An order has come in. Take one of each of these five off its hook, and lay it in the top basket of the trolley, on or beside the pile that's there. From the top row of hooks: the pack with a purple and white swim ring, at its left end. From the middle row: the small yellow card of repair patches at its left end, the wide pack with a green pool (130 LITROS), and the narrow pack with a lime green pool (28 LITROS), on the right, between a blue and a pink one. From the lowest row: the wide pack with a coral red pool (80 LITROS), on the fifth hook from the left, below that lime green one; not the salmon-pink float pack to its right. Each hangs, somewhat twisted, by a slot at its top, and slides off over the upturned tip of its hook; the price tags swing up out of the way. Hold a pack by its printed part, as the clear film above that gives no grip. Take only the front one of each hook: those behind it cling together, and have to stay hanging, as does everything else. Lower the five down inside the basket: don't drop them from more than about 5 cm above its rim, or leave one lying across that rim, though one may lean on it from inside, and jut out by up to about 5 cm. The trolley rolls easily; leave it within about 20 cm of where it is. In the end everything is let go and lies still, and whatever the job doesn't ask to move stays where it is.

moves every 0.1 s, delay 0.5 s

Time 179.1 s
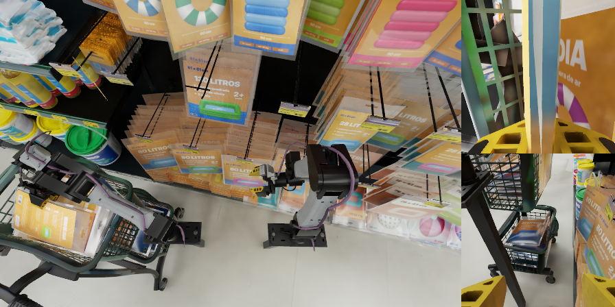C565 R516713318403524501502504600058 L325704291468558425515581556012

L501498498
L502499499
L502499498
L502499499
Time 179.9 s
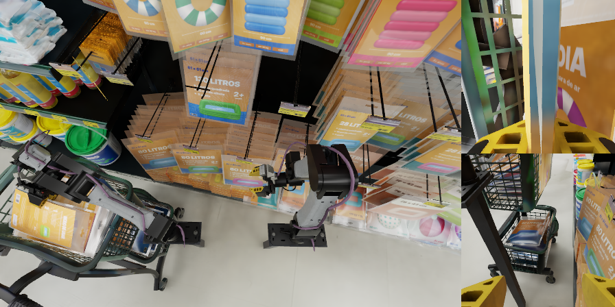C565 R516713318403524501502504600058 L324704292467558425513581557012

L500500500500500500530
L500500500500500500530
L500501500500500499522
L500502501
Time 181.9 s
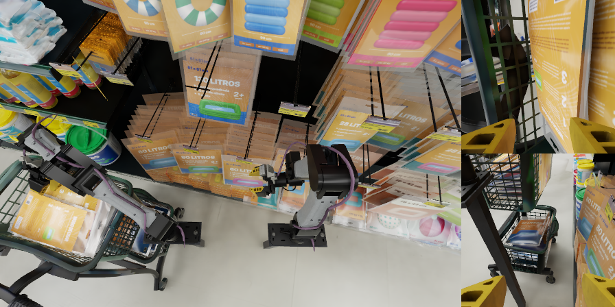C565 R516713318403524501502504600058 L332693304462562431516578561040

L519483548529517510500
L519481548530518512500
L520481548529518512500
L520481548529519512500
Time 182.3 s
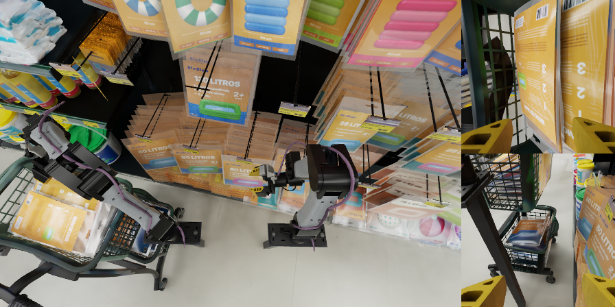C565 R516713318403524501502504600058 L340686314449571451519564574045

L519479549530519512505
L519478549530519512505
L520475549530520512500
L521473550530520513500
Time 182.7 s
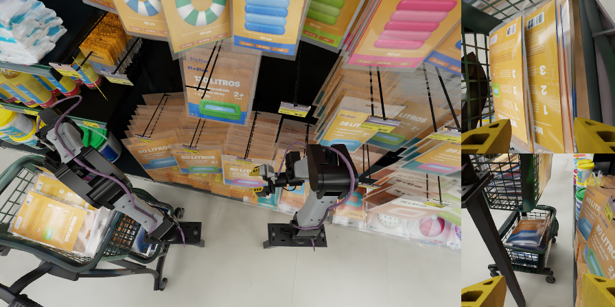C565 R516713318403524501502504600058 L348684324438575474526550583046

L523472549530520513500
L523471549530520513500
L524469548530521514500
L525467547530521514500
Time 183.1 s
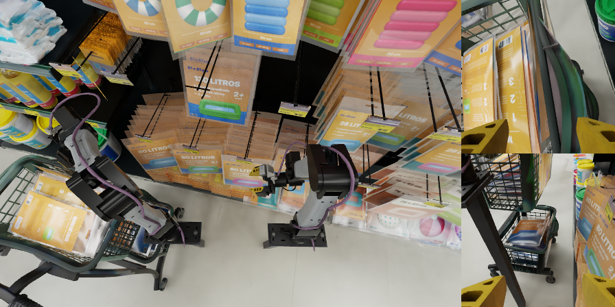C565 R516713318403524501502504600058 L355682334430571500535535587050

L527464546531521514506
L527461546531522515506
L527460543530521514505
L525460538528519514500
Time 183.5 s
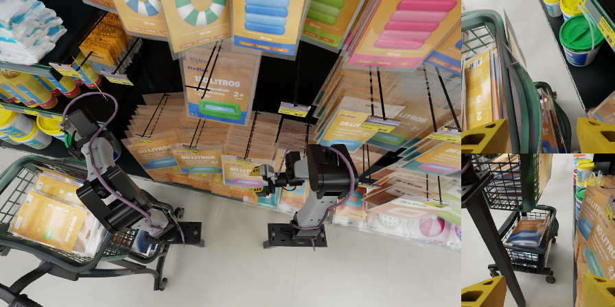C565 R516713318403524501502504600058 L363679345426563524545520587050

L523460533526517512500
L517463525521514510500
L516464521519513510500
L516467518517512509500
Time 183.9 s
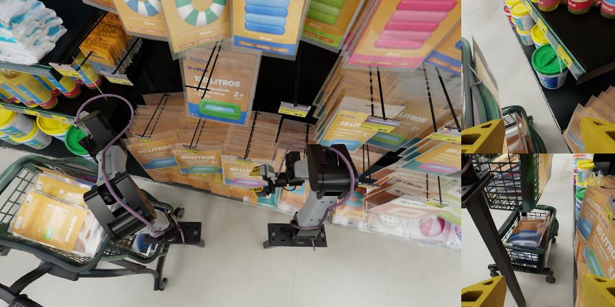C565 R516713318403524501502504600058 L371677355427549547557508582056

L518471516516512509500
L517473515515512508500
L516474514514511508500
L516474514513511507500
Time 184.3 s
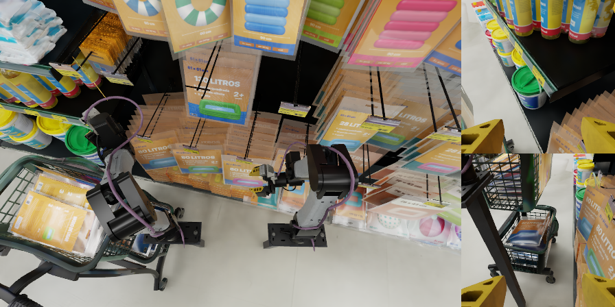C565 R516713318403524501502504600058 L375674361429538560565500576057

L517476514513511507500
L516479512511510507500
L514482510509509506500
L512484508508508505500
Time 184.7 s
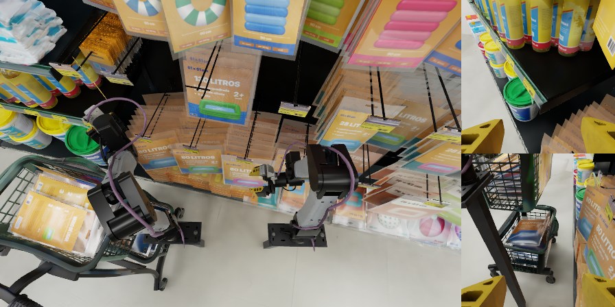C565 R516713318403524501502504600058 L377671365431529566568496573057

L510485507507508505500
L510487507506508504500
L510488506505507504500
L510489506505507504500
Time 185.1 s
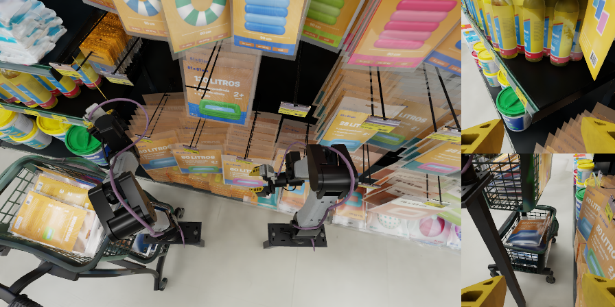C565 R516713318403524501502504600058 L379668367432522570571493570057

L508489505505506504500
L506488504505505503500
L503488503504503503500
L502490501503501502500
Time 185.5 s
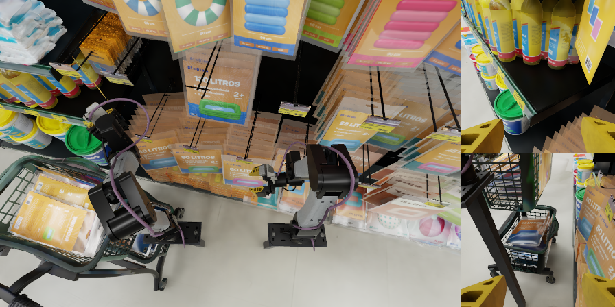C565 R516713318403524501502504600058 L380667367433521571572493569057

L500494499
L500496499
L500498498
hold
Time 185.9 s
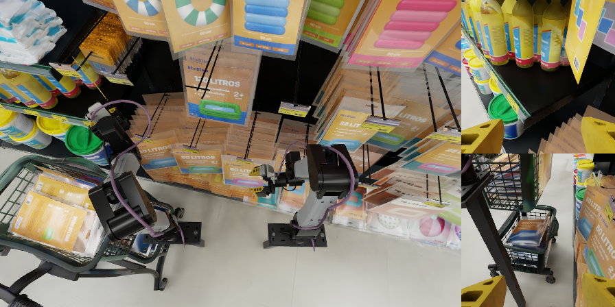C565 R516713318403524501502504600058 L382667369437518575575493565057

hold
L499502499
L499502499
L499502500
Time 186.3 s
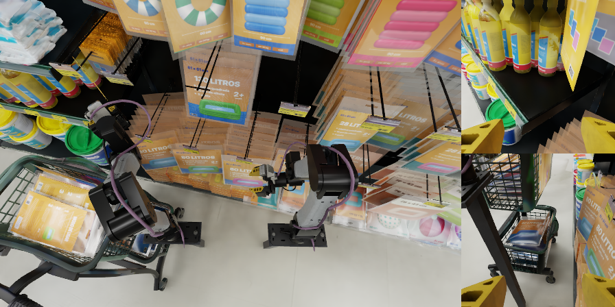C565 R516713318403524501502504600058 L382665369437515576576492564057

L500502500
L500502500
L500502500
L499502500
L499502500
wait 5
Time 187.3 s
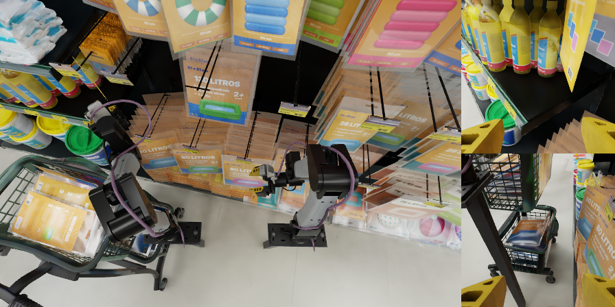C565 R516713318403524501502504600058 L382664369437515576576492564057

L502501507502500503500
L505502514503500506500
L509503525506499512500
L511504532508499516500
L503499534509498517500
L494489531510497516500
L483477528510497512500
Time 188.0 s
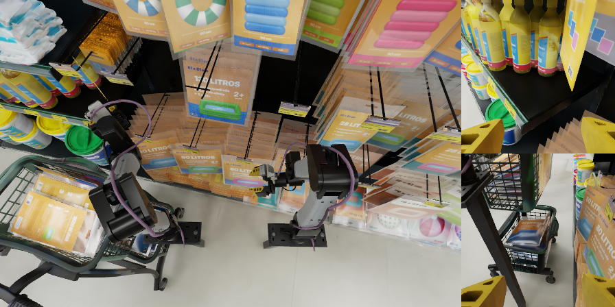C565 R516713318403524501502504600058 L382664370437514576576493564057

L479470528510498509500
L478475525508498506500
L479486524504499504500
L479496521
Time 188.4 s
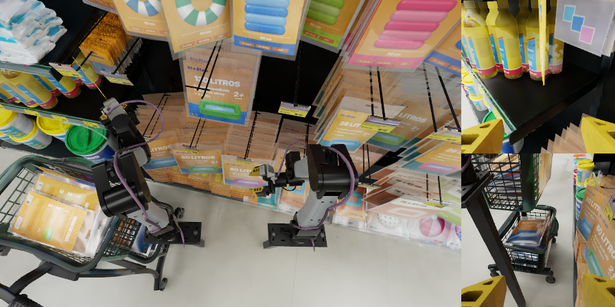C565 R516713318403524501502504600058 L386672380438508578578500563057

L480500520
L485502517499501501489
L489504515499501501489
L494505510498502501460
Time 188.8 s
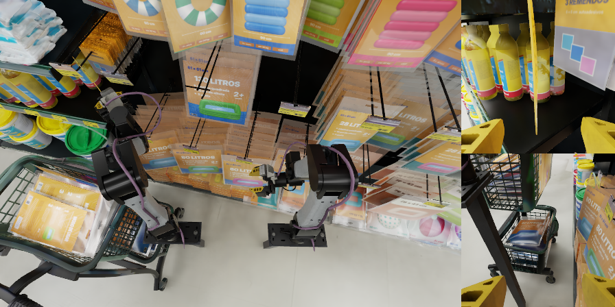C565 R516713318403524501502504600058 L382666388436497577577501564057

L497505507498502501460
L498505505498501501469
L498504505499501500491
L497504505
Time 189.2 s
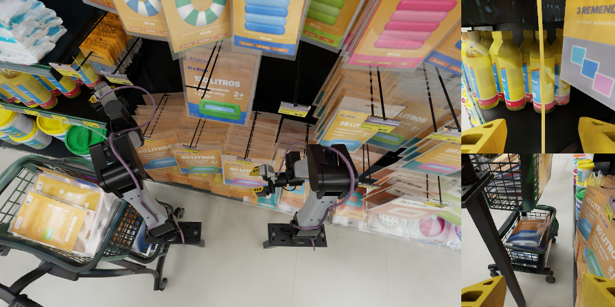C565 R516713318403524501502504600058 L375663393434494575575500566050

L498504505
L498503504
L499500502
L499497501
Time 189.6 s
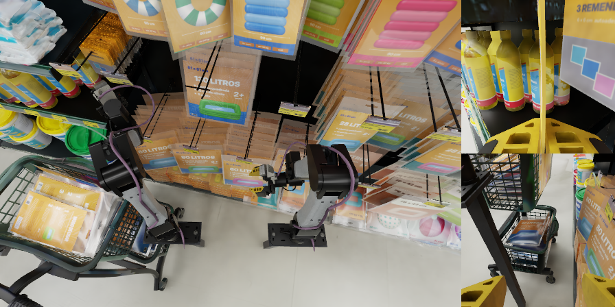C565 R516713318403524501502504600058 L375664394435494576576501565002

L499497501
L500497500
L499496495
L498495491
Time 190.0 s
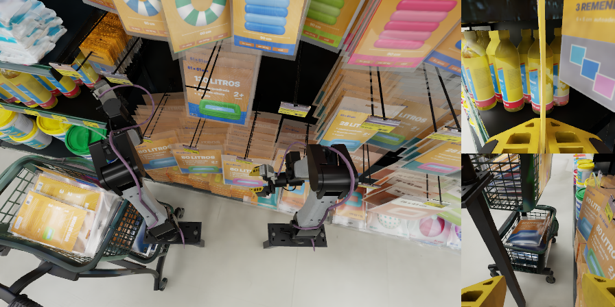C565 R516713318403524501502504600058 L374664395435494576576501565002

L497492484
L496490477
L494487470
L494484468
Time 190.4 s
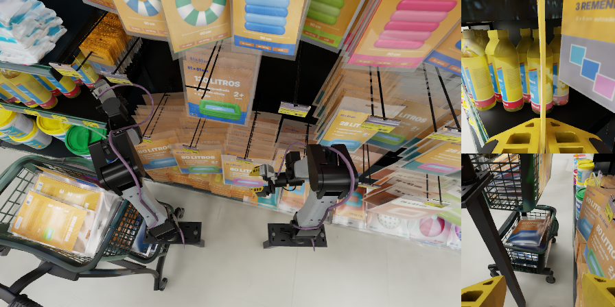C565 R516713318403524501502504600058 L374664396436495576576501565002

L494483467
L493484465
L493487465502498500500
L494489467503498500500
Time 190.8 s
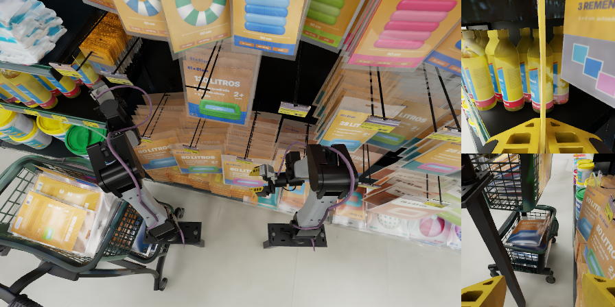C565 R516713318403524501502504600058 L373664393437496577577502563002

L495491471503498500500
L499493477
L503491482504501500500
L504489484504502500500
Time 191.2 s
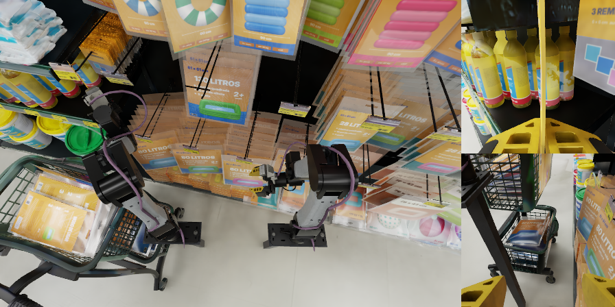C565 R516713318403524501502504600058 L372661385437497578578503563002

L503487485505501501500
L503487486505501501500
L503488486505501501500
L504488486505501501500
